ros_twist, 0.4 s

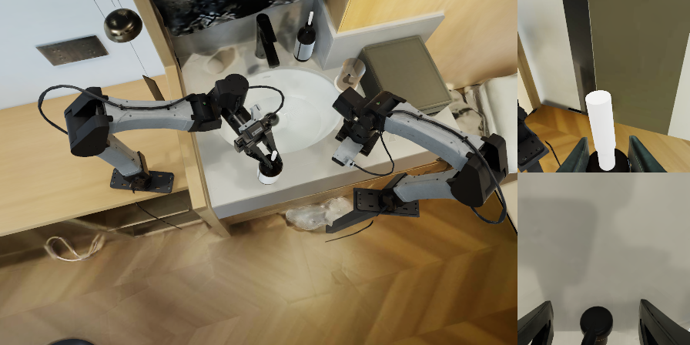R 150 -256 113, 8 -5 -100, 47 88 -1, 59. L 11 -11 295, -72 -69 -7, -69 73 -1, 26. Camera -237 13 980, 30 1 -95, 8 -100 2

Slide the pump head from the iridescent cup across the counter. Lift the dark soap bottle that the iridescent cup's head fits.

right_twist: {linear: {x: 0.000, y: 0.000, z: 0.000}, angular: {x: 0.00, y: 0.00, z: 0.00}}
right_gripper: {position: 0.060}
left_twist: {linear: {x: 0.000, y: -0.001, z: 0.000}, angular: {x: 0.00, y: 0.00, z: 0.00}}
left_gripper: {position: 0.000}
